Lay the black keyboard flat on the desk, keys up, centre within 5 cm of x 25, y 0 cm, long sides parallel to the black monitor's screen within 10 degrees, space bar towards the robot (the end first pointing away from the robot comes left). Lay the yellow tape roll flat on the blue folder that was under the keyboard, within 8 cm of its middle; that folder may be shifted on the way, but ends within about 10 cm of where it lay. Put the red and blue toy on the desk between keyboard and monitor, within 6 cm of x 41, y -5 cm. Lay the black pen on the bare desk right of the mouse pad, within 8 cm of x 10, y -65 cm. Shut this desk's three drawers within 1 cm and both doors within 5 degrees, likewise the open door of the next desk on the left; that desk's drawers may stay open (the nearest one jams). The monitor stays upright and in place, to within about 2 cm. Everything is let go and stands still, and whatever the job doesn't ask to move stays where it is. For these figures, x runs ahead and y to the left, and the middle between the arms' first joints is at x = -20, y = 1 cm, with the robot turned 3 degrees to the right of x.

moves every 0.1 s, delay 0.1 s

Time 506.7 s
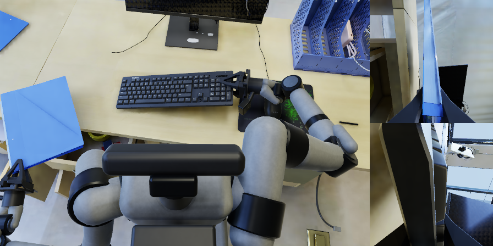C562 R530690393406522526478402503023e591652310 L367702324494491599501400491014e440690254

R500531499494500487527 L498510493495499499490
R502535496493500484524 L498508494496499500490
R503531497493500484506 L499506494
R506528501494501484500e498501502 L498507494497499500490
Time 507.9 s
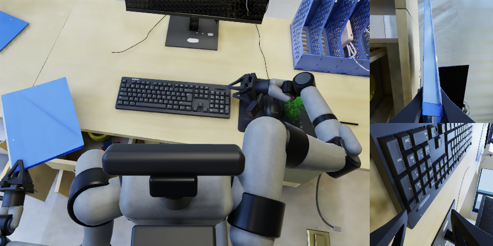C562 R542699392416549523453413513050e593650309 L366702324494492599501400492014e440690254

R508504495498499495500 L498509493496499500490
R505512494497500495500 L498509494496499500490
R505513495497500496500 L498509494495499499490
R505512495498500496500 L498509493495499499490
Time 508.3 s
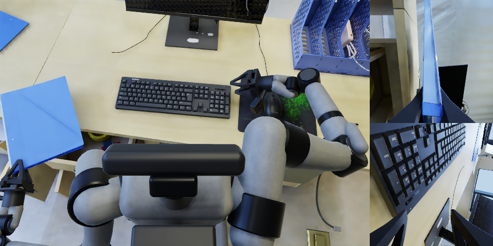C562 R542695391416549522453413512050e594647308 L366702324494491599501400491014e440690254

R506512496498500496500 L499507494497499500490
R506512496498500496500 L498506494
R506512496498500495500 L498508493496498500490
R506512497498500495500 L498510493496499500490
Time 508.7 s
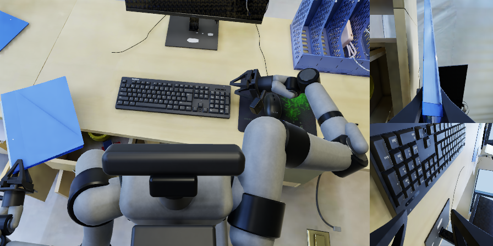C562 R542695391416549522453413512050e594647308 L367702324494492599500400492014e440690254

R506512497498500496500 L498508493497499500490
R506512496498500496500 L498508494496499500490
R505512496498500496500 L499510494495499499490
R506512497498500496500 L498509494496499499490
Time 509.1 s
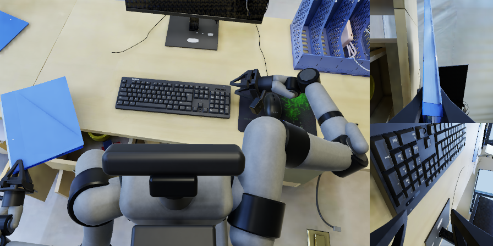C562 R542695391416549522453413512050e594647308 L366702324494492600501400492014e440690254

R506512496498500496500 L498507494497499500490
R506511496498500495500 L499507494497499500490
R506511496498500496500 L499508494497499500490
R505512496498500496500 L498509494496498500490
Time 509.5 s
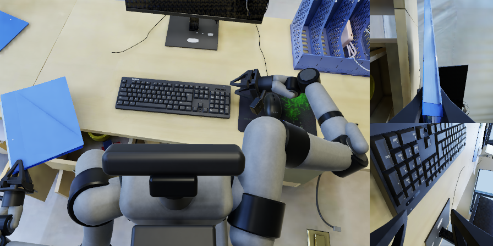C562 R542695391416549522452413512050e594647308 L366702324494492599501400492014e440690254

R505512496498500496500 L498509493496499500490
R505512496498500496500 L499509494496499499490
R505512496498500496500 L498508494496499500490
R505512496498500496500 L498508494496499500490
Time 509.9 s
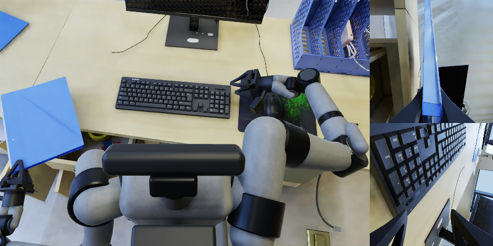C562 R542695391416549522452413512050e594647308 L366703324494492600500400492014e440690254

R505512496498500496500 L498508494497499500490
R505510497498500497500 L498508494497499500490
R504507498 L498509494496499500490
R502504499 L498509494496499500490
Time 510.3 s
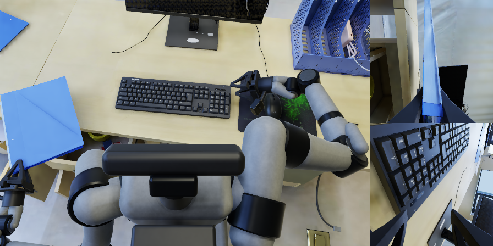C562 R543697391417551522451414512050e594647308 L367702324494491599501400491014e440690254

R501503499 L498509494496499500490
R501503499 L498509494496499500490
R501503499 L498509494496499500490
R502503499 L499509494496499500490
R502503499 L499506494497499499490
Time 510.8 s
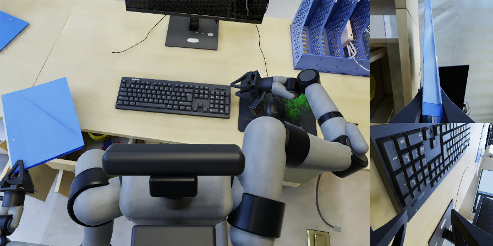C562 R543697391417551522451414513050e594647308 L367703324494493600501400493014e440690254

R501502499 L499504496
R500501499 L499503496
R501502499 L500503496
R500501499 L499502496
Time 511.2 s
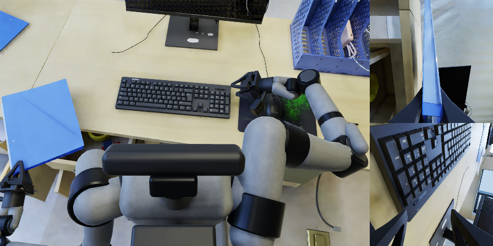C562 R544697391417551522450414513050e595646307 L366704323494494600501400494014e441690254

R500501499 L499502496
L500503496
L500503497
L500503497
R508499490495504495500 L493501479500492500490
R517496481489508491500 L487499461501485501490
R528492475486512487500 L480498441501477501490
R532491476486513485500 L479499432501474500490
R530491473485513486500 L479506429497474499490
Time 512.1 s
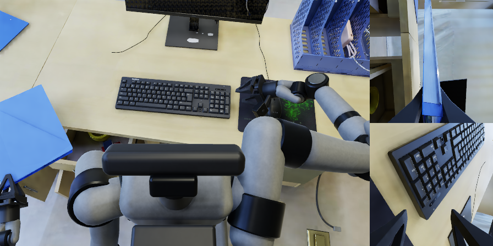C562 R549697383426564522444424533050e600632302 L360701308473490596504400491014e447690253

R530491473485513486500 L482516431492476497490e517502507
R529491474485513486500 L486533438481482494490e508501506
R528489475486513487500 L489546446474486491490
R522491480488510490500 L493554465471493488490
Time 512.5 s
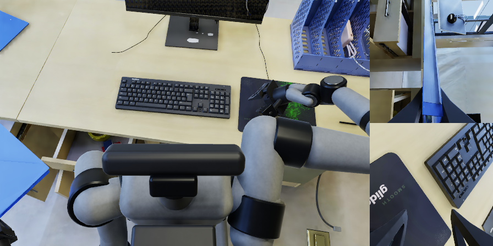C562 R560694371443580517440445558050e602612294 L352709282445507583501400509014e453690253

R518493484491508491500 L490552468471494489490
R509496493496505495500 L486545483477495492490
R502498497 L483538498484495494490e485503514
L480529512492496497490e483505522
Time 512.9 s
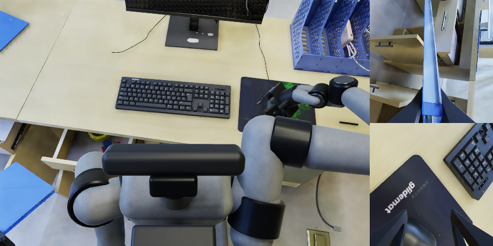C562 R565692366452587513441457568050e600602290 L348728273442541570486410541013e451690252

L476522522497496500490
L475521522498496501490
L478521523499496500490
L478517524500496501490
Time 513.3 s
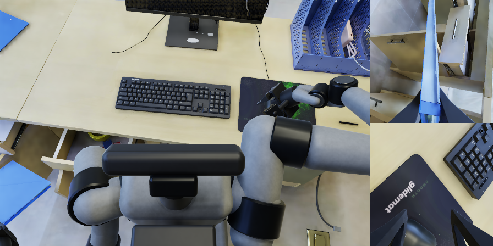C562 R565692366453587514441457569050e600602290 L339737280438544565483412544013e445691259

L477515526500496501490
L479515529501496501490
L481515531501496501490
L484515532502496501490
